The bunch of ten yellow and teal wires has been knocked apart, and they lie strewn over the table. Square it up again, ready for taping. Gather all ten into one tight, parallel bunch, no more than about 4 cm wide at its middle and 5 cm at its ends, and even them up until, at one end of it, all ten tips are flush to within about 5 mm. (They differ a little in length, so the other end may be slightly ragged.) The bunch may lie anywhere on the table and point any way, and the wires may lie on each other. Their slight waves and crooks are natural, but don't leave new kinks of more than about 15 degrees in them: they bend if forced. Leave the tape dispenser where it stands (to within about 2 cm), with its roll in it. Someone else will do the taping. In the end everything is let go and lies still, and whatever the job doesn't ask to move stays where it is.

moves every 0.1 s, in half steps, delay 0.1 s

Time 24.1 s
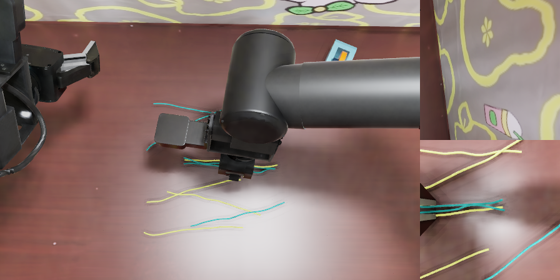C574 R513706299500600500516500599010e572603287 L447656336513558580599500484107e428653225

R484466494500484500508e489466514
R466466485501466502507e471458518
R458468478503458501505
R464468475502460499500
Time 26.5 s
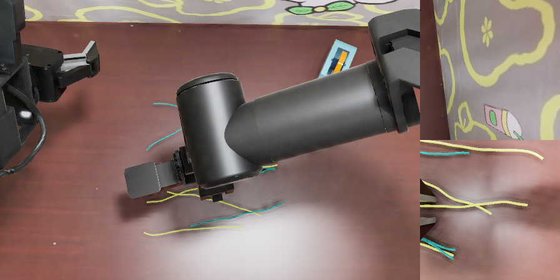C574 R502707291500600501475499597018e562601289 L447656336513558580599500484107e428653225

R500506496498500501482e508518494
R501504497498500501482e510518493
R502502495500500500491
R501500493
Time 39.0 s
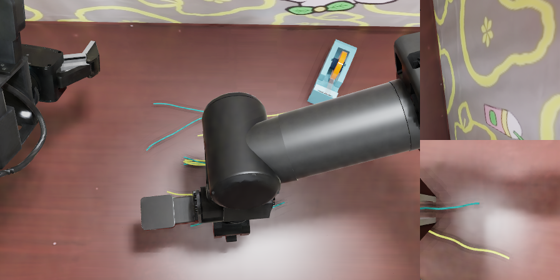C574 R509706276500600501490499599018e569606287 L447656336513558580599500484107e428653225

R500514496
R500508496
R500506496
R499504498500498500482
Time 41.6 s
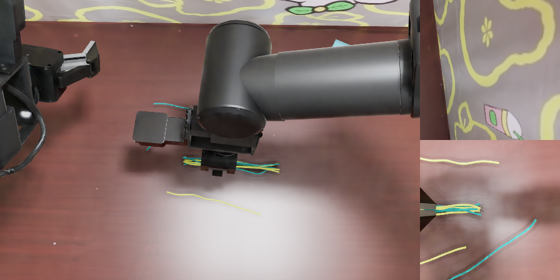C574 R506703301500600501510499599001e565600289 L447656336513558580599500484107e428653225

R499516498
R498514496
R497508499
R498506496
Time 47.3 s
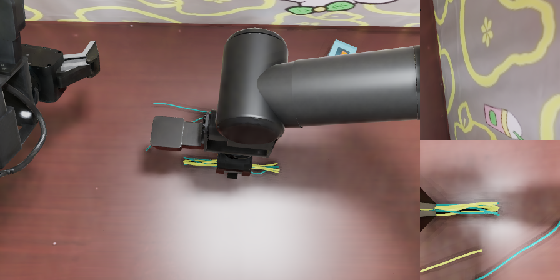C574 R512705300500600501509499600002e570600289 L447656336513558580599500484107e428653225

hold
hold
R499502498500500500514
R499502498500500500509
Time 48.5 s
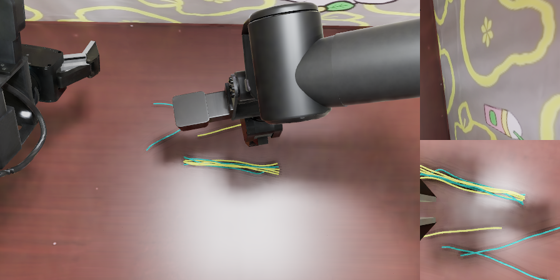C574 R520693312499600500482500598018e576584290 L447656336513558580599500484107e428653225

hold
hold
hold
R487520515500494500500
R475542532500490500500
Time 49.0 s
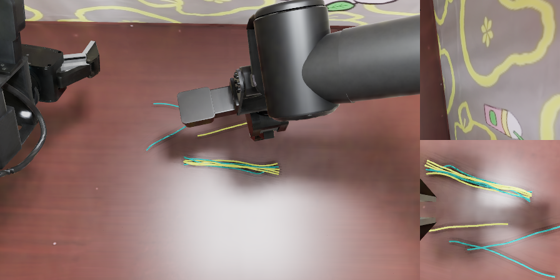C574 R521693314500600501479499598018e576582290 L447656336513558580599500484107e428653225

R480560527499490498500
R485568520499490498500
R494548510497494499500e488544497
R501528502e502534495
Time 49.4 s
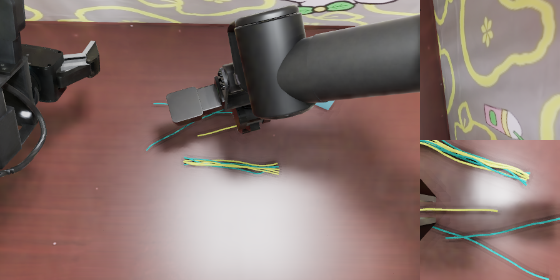C574 R516703319500600501471499596018e569588291 L447656336513558580599500484107e428653225

R499520498
R501518497
R499512498
R500508500
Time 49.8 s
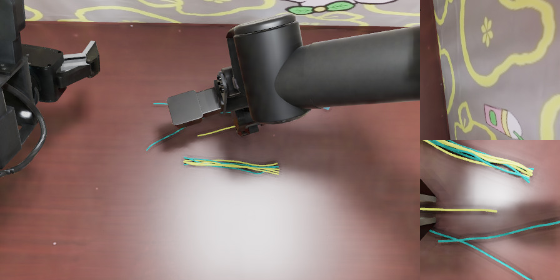C574 R516707319500600500472500596018e569593291 L447656336513558580599500484107e428653225

R500506500e509516496
R502504499500500500482e511516495
R502504495498502501482
R501502497500500500491
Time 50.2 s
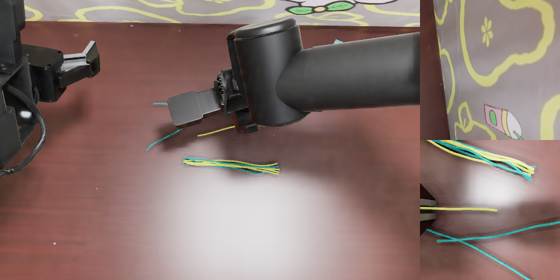C574 R516708320500600500471500596006e570595290 L447656336513558580599500484107e428653225

hold
R502488499
R502474499
R491464482500518500499
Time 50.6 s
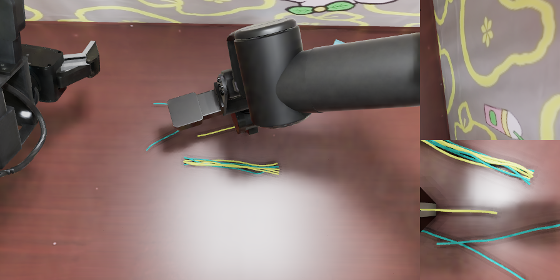C574 R517706319500600500471500596002e571595290 L447656336513558580599500484107e428653225

R479460461501534502499e518522491
R468462447499538503499e516542488
R469464440497540504499
R477478467499522503499
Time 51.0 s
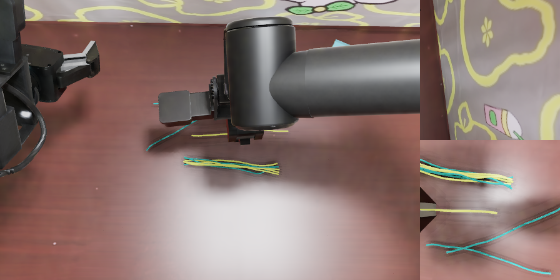C574 R513698310501600501499499600002e573598289 L447656336513558580599500484107e428653225

R488494488
hold
hold
hold
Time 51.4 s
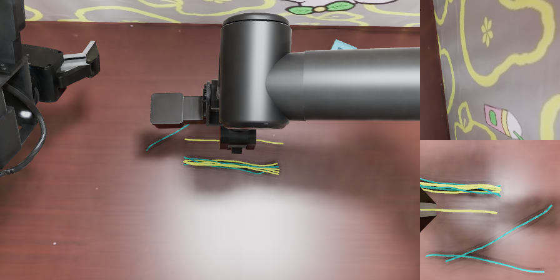C574 R512697308500600500501500600002e573602287 L447656336513558580599500484107e428653225

R498508481500504500499
R497516461500506500499
R495526452498508501499
R496530460499510503499
R498528477498506501499e498510496
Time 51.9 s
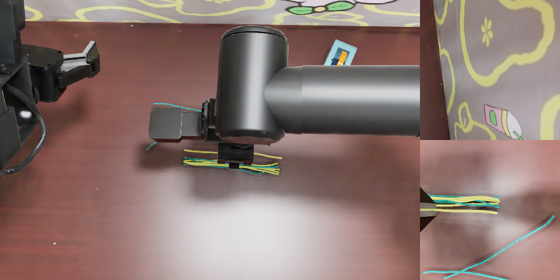C574 R511702301500600501506499600002e573607285 L447656336513558580599500484107e428653225

R499524489e492488506
R503512510
R503508505
R499504503
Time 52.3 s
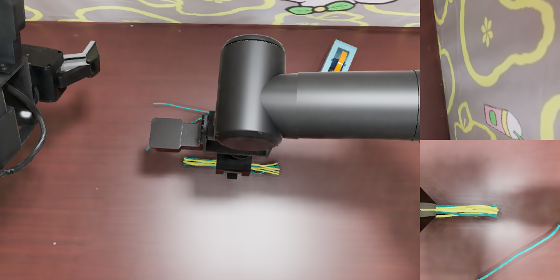C574 R511705300501600500507500600002e572608285 L447656336513558580599500484107e428653225

R499504503
Re497482508
Re498480510
R503498507502498499514
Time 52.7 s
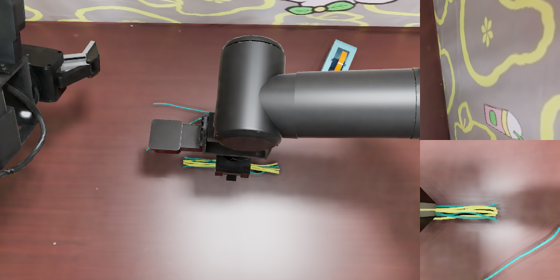C574 R511706300500600500507500600002e572607286 L447656336513558580599500484107e428653225

R502498504501500502509
R499486503501500502508
R500474500
R484466517500486500507e483452519
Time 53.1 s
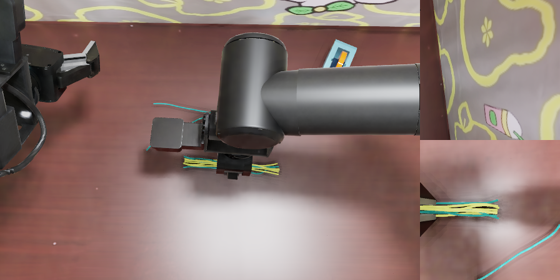C574 R511704299500600500507500600012e571604287 L447656336513558580599500484107e428653225

R469464533500474500507e463436529
R463462544504468498500
R470466543504468498500
R469466542502468499500
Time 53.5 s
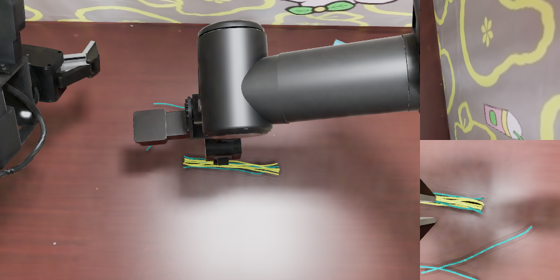C574 R504697306499600499486501599018e565594291 L447656336513558580599500484107e428653225

R470466543502468499500
R483480528504482498500e487480504
R500492513e500500500
R503502496
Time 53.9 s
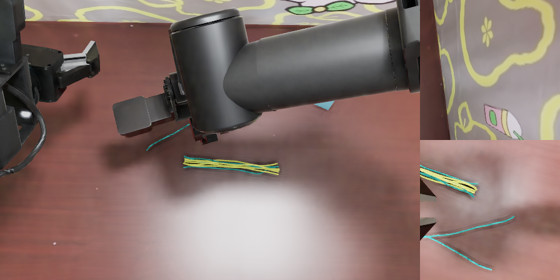C574 R499692311500600501473499596019e560588292 L447656336513558580599500484107e428653225

hold
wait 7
R481516516500486500500
R461534530500472500500
R469532528502478499500
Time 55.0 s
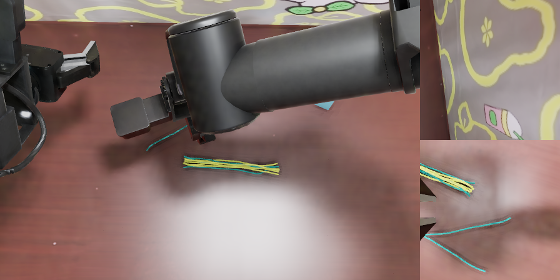C574 R495696314499600500463500593019e557590292 L447656336513558580599500484107e428653225

R478542524502478499500e479538492
R475558523500470500500e477556489
R481550507496478500500
R494530501499492498500
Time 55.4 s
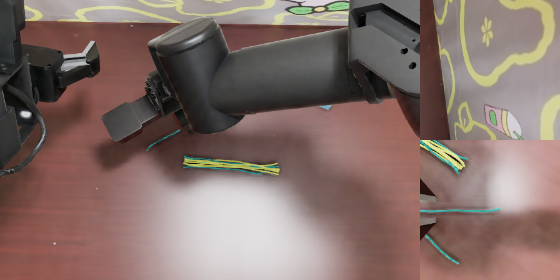C574 R491704318500600500447500585019e552596291 L447656336513558580599500484107e428653225

R499520503
R499518498e509534491
R500514500e515536490
R499512494
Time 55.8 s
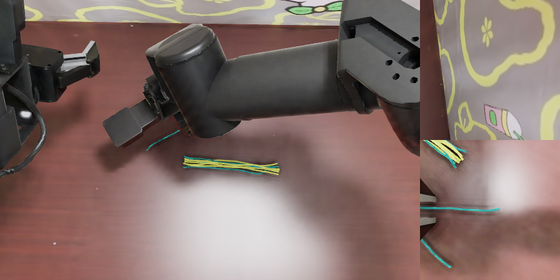C574 R491707319501600501446499584019e551599290 L447656336513558580599500484107e428653225

R499506498
R499504503500502500482
R498502501500502500482e510518493
R497502499500500500491e513522494
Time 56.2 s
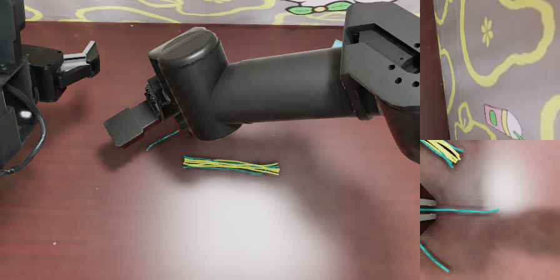C574 R491708319500600501446500584006e552602289 L447656336513558580599500484107e428653225

R499504494
R498488496
R500474500
R529460491501518502500
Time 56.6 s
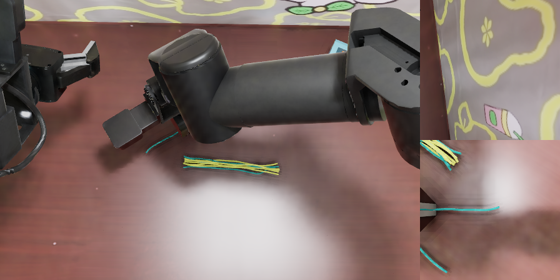C574 R490706317500600500446500584002e556604289 L447656336513558580599500484107e428653225

R556452478501534502500e578506496
R565450469500538500500e585514488
R557450462499540503500
R559450465502540504500
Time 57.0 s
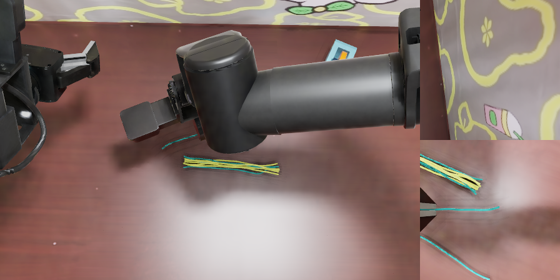C574 R504696311501600500471500596002e568603288 L447656336513558580599500484107e428653225

R560450469502540504500
R532470483499522503500
R504488498499506503500
R498496505
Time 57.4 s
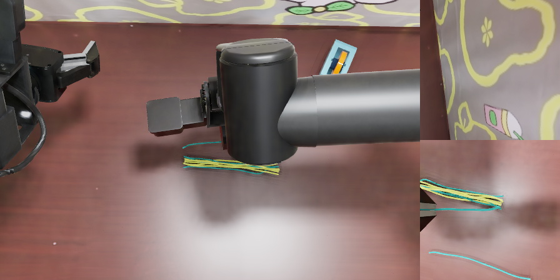C574 R512691307501600500487500599002e577605285 L447656336513558580599500484107e428653225

R499496507
R499496507
R499496507
R500500504
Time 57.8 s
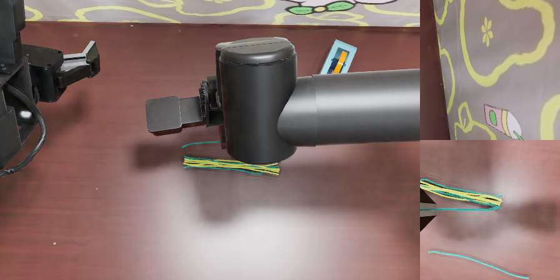C574 R511690307500600500487500599002e577605285 L447656336513558580599500484107e428653225

hold
hold
hold
hold
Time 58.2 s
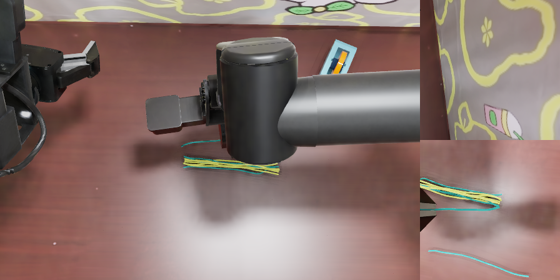C574 R511690307500600500488500599002e577608284 L447656336513558580599500484107e428653225

hold
R502520481500510500500
R502540463500520500500
R498560450498522501500
R493566457497520504500
R496542473496512502500
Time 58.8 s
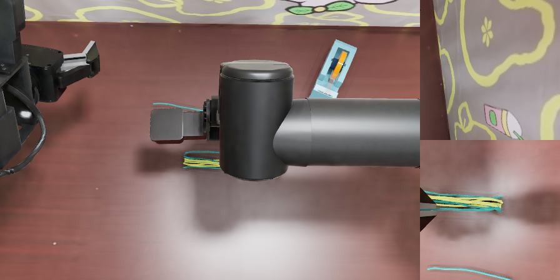C574 R512700301500600501503499600002e576617279 L447656336513558580599500484107e428653225

R499524489
R495516503
R496516500
R496512497
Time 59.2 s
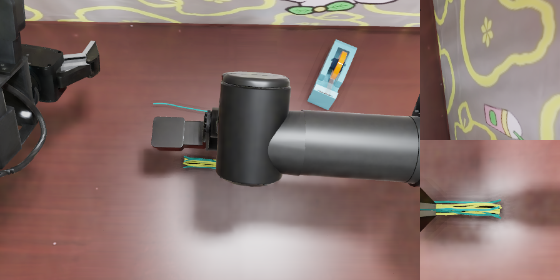C574 R512705300500600500505500600002e575621277 L447656336513558580599500484107e428653225

R497506499e499490507
R497504499e500488509
R497498508
R497498504
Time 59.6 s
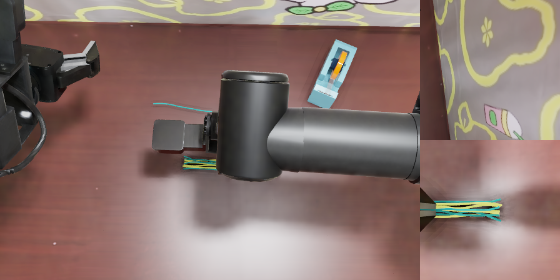C574 R512706300500600500505500600002e575621277 L447656336513558580599500484107e428653225

R496498502501498502514
R496498502501498502509
R500486500500500500509
R500474500
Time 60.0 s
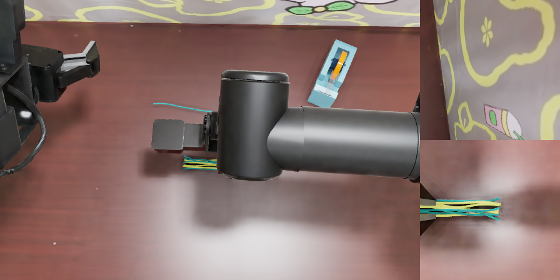C574 R512705300500600500505500600010e574619279 L447656336513558580599500484107e428653225

R474454534503506501508e474466528
R451442565501512502506e445454542
R438432592504514500500
R442436583502514499500
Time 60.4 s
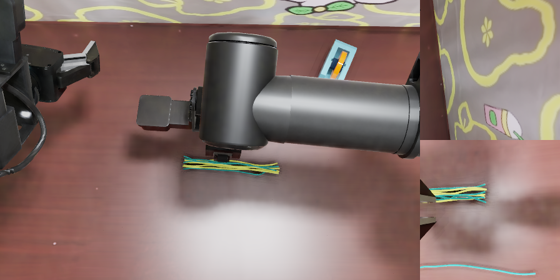C574 R504695310500600500511500599018e568614283 L447656336513558580599500484107e428653225

R463462549500508500500
R491486522
hold
hold
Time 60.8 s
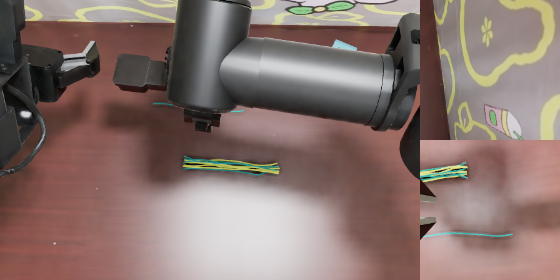C574 R500690316500600500515500599018e560609287 L447656336513558580599500484107e428653225

hold
R495520522
R491540542
R497538539
R498544532
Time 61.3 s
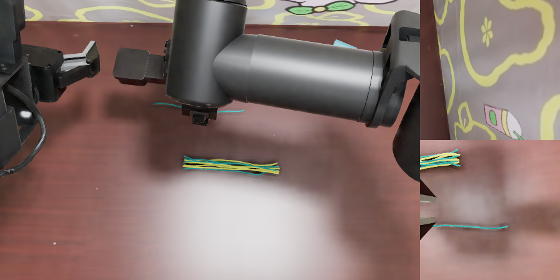C574 R498696321500600500515500599018e557609287 L447656336513558580599500484107e428653225

R495558531
R498554523
R501538506
R500526500
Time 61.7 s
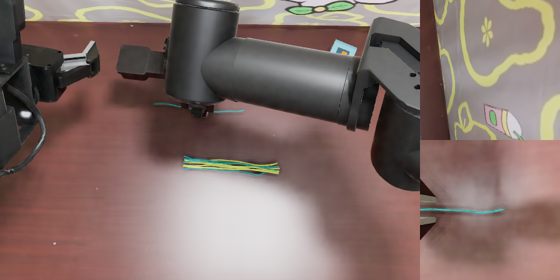C574 R498705326500600500515500599018e552611286 L447656336513558580599500484107e428653225

R500518496
R500514496
R497508499
R499506498
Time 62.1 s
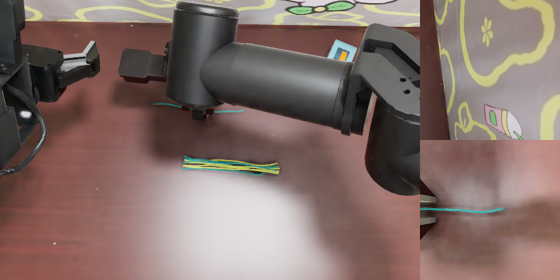C574 R498707326500600500515500599018e551612285 L447656336513558580599500484107e428653225

R499504498502500499483
R499504498500500500483
R498502496500500500492
hold
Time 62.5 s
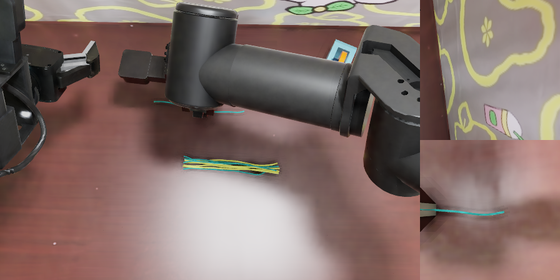C574 R498708326500600500515499599001e551612285 L447656336513558580599500484107e428653225

R498488496
R499474498
R521460483
R544452463501498502500
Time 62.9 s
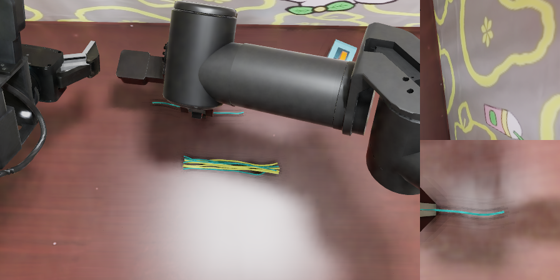C574 R499704324501600500515500599001e555611285 L447656336513558580599500484107e428653225

R554450450
R552448451
R548450448
R550452447500498500500e567486492
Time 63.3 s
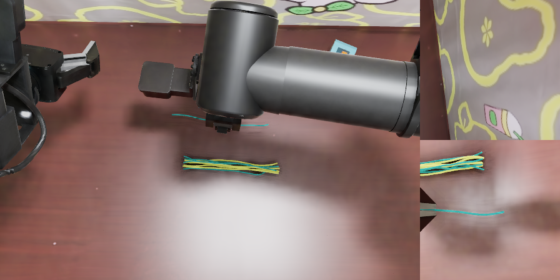C574 R510694313500600500514500599001e570610285 L447656336513558580599500484107e428653225

R527472469e539484497
R509486500
R500496504
R502498504
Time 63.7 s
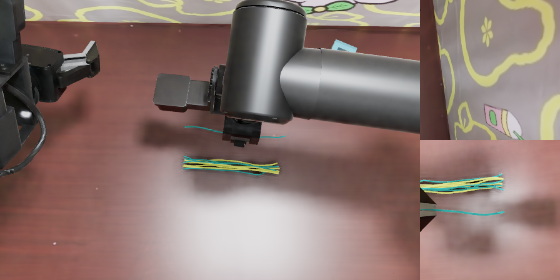C574 R514690309500600500513500599001e576609284 L447656336513558580599500484107e428653225

R502498504
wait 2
R499518479502498499500
R496536455
R495534453
R497540466498496501500
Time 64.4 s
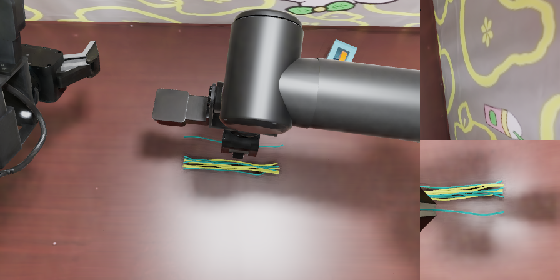C574 R513695304501600501512499599001e576612282 L447656336513558580599500484107e428653225

R497554466
R500544467
R500528482e496490506
R499520498e495478513
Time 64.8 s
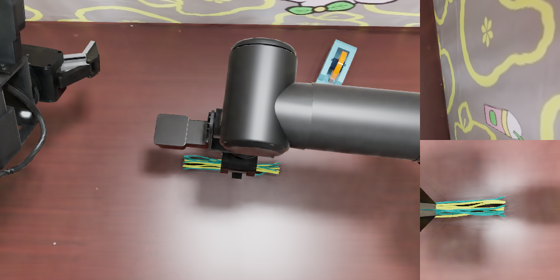C574 R513702299500600500511500599001e576615281 L447656336513558580599500484107e428653225

R504514509
R500510500
R497506499
R497506499e494480512
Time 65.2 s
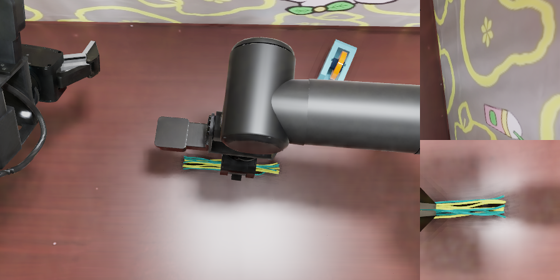C574 R513705299500600501511499599001e575612282 L447656336513558580599500484107e428653225

R499504498e494474514
R503500507
R502500504500498500514
R497500499500498500509
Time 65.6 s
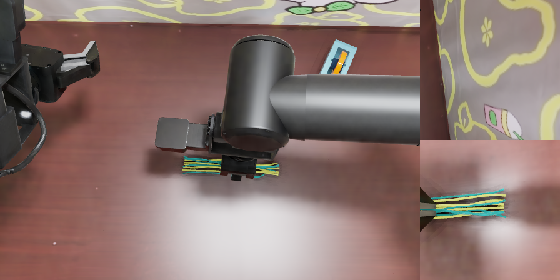C574 R513705299500600501511499599004e575610284 L447656336513558580599500484107e428653225

R498486496500500500509
R499474498e501466515
R511446504500498500540e515446517
R526424512502496499539
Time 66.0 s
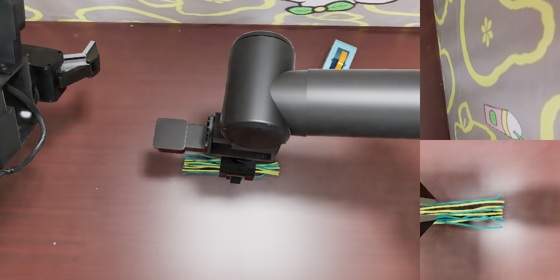C574 R513702298500600499510501599018e576607285 L447656336513558580599500484107e428653225

R529416510503498501526
R528416507503498501508
R516450506e519450507
R503484507e503468507
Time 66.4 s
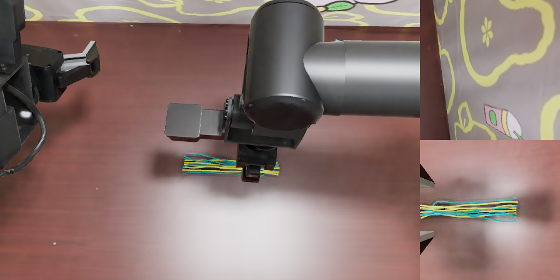C574 R518686298500600500509500600050e581598286 L447656336513558580599500484107e428653225

R506500504
hold
hold
hold
hold
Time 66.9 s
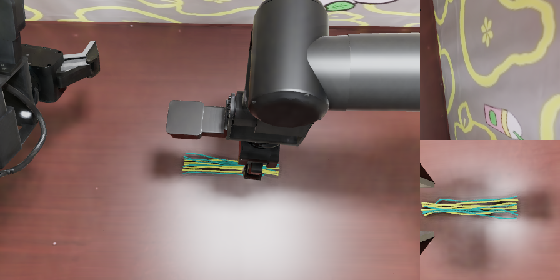C574 R519685299500600501508499600050e582594287 L447656336513558580599500484107e428653225

hold
hold
hold
hold
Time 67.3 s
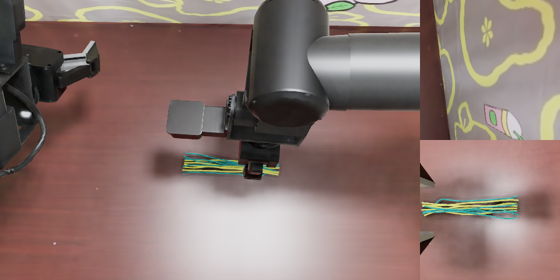C574 R519685299500600501509499600050e582594287 L447656336513558580599500484107e428653225

hold
hold
hold
hold
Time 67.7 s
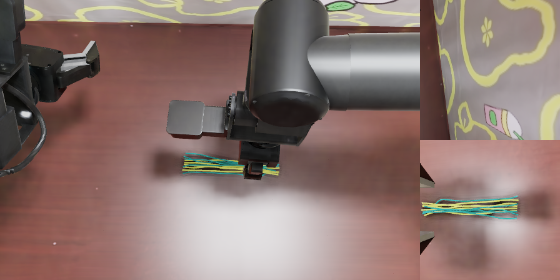C574 R519685299500600501509499600050e582594287 L447656336513558580599500484107e428653225

hold
hold
hold
hold
